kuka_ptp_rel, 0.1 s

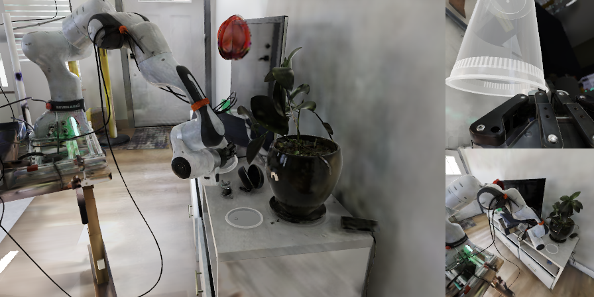R joints -56 64 2 -91 84 102 -31, 543 -336 111, 80 57 -19, 45 -36 81, 7. Camera -1 -1367 567, 41 84 -35, 90 -44 0

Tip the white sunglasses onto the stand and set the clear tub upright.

PTP_REL {A1 -0.08, A2 -0.03, A3 0.08, A4 -0.06, A5 -0.04, A6 0.16, A7 -0.11}
GRIP(0.0)
